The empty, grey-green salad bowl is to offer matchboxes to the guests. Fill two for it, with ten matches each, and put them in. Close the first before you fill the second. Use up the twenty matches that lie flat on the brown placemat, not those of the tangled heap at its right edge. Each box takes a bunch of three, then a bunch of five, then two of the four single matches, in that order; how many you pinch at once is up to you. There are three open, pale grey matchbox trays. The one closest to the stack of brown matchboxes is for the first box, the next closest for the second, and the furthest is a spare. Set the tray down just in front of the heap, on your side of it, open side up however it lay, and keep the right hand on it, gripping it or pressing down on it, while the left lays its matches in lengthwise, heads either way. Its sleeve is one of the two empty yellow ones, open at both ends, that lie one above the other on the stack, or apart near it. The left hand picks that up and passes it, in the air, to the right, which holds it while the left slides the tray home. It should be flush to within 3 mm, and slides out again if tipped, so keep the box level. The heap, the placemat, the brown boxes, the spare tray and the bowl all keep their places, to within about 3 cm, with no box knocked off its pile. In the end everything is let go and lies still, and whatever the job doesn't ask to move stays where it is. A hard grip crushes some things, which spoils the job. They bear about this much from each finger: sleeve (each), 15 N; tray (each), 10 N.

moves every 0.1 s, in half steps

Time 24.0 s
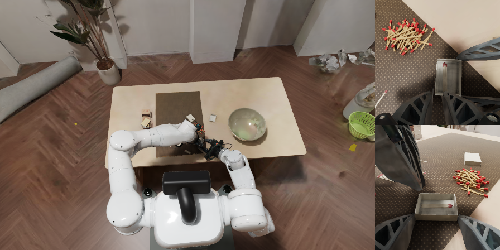C561 R517813397436547561569500572049e576765280 L508806396522594526577500436010e429714346

L440500467500488500500
L436500464500486500500
L438502466500486500500
L438502465498486500500
L436502464498486500500
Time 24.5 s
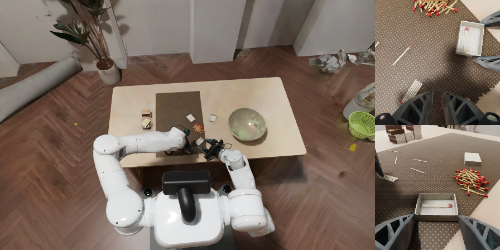C561 R517813397436547561569500572049e576765280 L494806388519594529583500444010e416713341

L439502469500488500500
L461502480500492500500
L471500484500494500500
L471500484500494500500
L469502483500494502500
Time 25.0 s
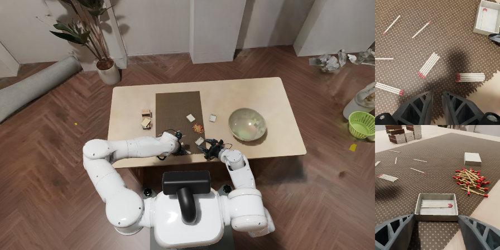C561 R517813397436547561569500572049e576765280 L483806382517594530587500451010e407713335

L474500486500494502500
L480500490e481508482
L481500492500496500500e483510484
L483500492
L485500493500496500500
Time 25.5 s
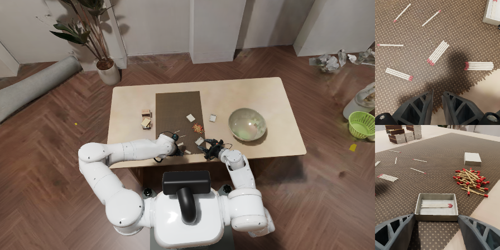C561 R517813397436547561569500572049e576765280 L479806380516594531589500454010e403714332

L485500493
L487500493500496500500
L493500496
L496500499
hold
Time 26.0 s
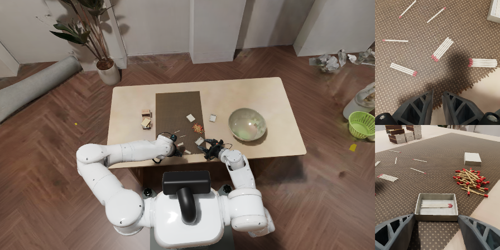C561 R517813397436547561569500572049e576765280 L477806379515594531590500455010e402713331

hold
L502500509500516498514
L508500520503532496514
L504500531505536497508
L504500529505536497500
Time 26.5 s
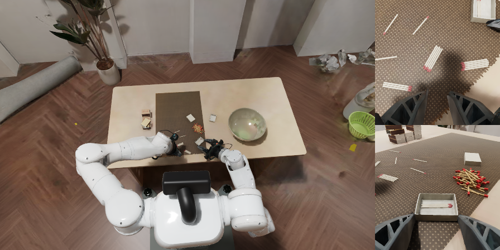C561 R517813397436547561569500572049e576765280 L480806382524593529579499439023e402712331

L502500529505536497500
L504500529505536497500
L500500520502520500500
L502500519502518500500
L507500516502524498500
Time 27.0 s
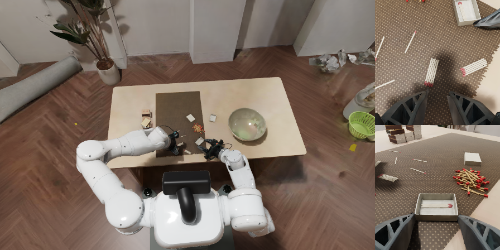C561 R517813397436547561569500572049e576765280 L481806387534591523559498419023e403709333

L504500521504522499500
L501500515502512498500
L502500511502512498500
L503498513502518498500
L505498517502520498500
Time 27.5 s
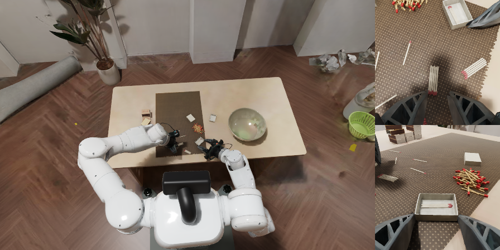C561 R517813397436547561569500572049e576765280 L482807390539590519545499411023e405707335

L504498519502518498500
L502500511502510500500
L499500506e500506500
Le496508497
hold
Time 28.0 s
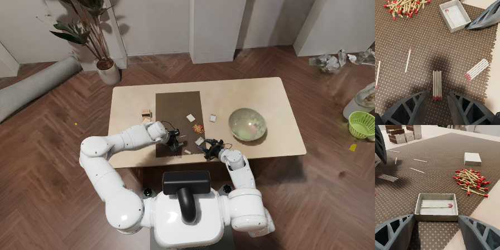C561 R517813397436547561569500572049e576765280 L483807392540590517539500408023e407707336

hold
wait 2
L509520506
L518538510
L520532504
L512520502
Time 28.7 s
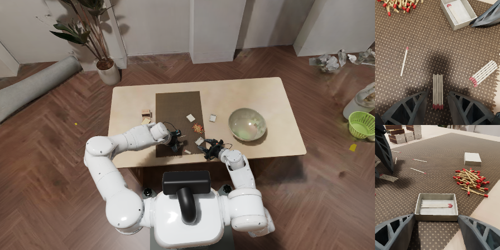C561 R517813397436547561569500572049e576765280 L485812393540590517540500408023e410710338

L509518504
L510514502
L508510500
L504504501
L504504499
